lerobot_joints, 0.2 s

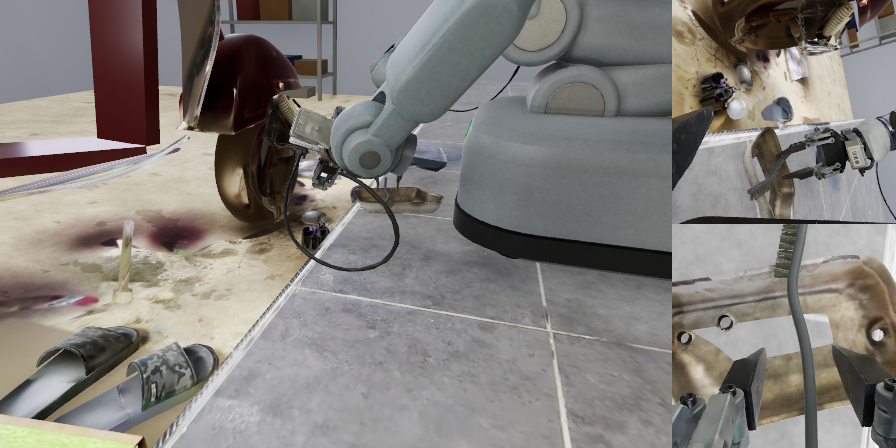R joints -42 51 -44 92 -7 -19 -42, 215 -10 216, -12 48 -87, 97 23 -1, 45. L joints 90 -31 -10 -79 -84 14 56, 287 257 363, 48 -83 -29, -18 -41 89, 101. Camera 1 1078 578, 28 -88 -39, -95 -31 1
{"right_j1.pos": -42.1, "right_j2.pos": 50.9, "right_j3.pos": -43.9, "right_j4.pos": 92.2, "right_j5.pos": -6.9, "right_j6.pos": -19.3, "right_j7.pos": -41.8, "right_grip.pos": 44, "left_j1.pos": 89.9, "left_j2.pos": -31.5, "left_j3.pos": -9.8, "left_j4.pos": -78.9, "left_j5.pos": -84.4, "left_j6.pos": 14.2, "left_j7.pos": 56.0, "left_grip.pos": 99}

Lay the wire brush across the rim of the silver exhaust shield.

{"right_j1.pos": -41.0, "right_j2.pos": 47.5, "right_j3.pos": -42.7, "right_j4.pos": 98.5, "right_j5.pos": -5.7, "right_j6.pos": -22.2, "right_j7.pos": -43.8, "right_grip.pos": 45, "left_j1.pos": 89.9, "left_j2.pos": -31.5, "left_j3.pos": -9.8, "left_j4.pos": -78.9, "left_j5.pos": -84.4, "left_j6.pos": 14.2, "left_j7.pos": 56.0, "left_grip.pos": 100}
